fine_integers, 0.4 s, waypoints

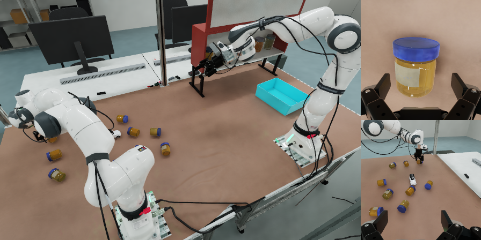R 475 -30 377, 19 86 -47, 98 -22 0, 88. L 670 888 27, -3 -1 -100, 44 -90 0, 88. Camera -399 491 950, 66 -31 -69, -42 -91 1
47512,-2959,37696,-17608,-14059,-10517,8820,67022,88843,2706,30596,7034,-442,8820

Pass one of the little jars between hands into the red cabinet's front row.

47602,-2778,37904,-17541,-14044,-10531,8820,67613,89139,2280,30663,6813,-37,8820
